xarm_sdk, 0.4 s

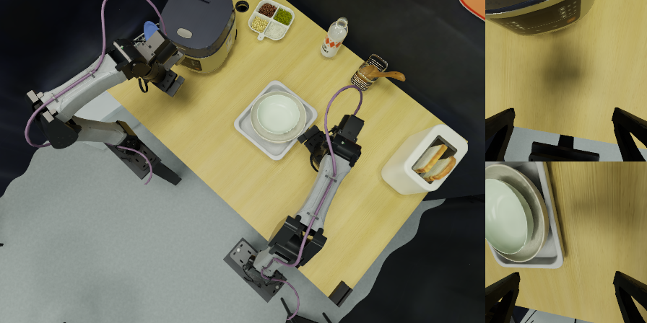R 396 -184 167, 12 29 -95, -14 -94 -31, 89. L 250 317 202, 30 14 -94, 11 -99 -11, 89. Camera 76 -178 1072, 15 14 -98, 68 -74 0
right.set_servo_cartesian([396.4, -184.0, 167.0, -162.1, -4.1, -10.1])
right.set_gripper_position(845)
left.set_servo_cartesian([250.4, 317.0, 201.9, -173.2, -18.1, 4.4])
left.set_gripper_position(848)

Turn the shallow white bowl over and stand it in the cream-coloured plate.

right.set_servo_cartesian([395.9, -192.1, 168.0, -164.1, -5.8, -9.9])
right.set_gripper_position(850)
left.set_servo_cartesian([250.4, 317.0, 201.9, -173.2, -18.1, 4.5])
left.set_gripper_position(845)
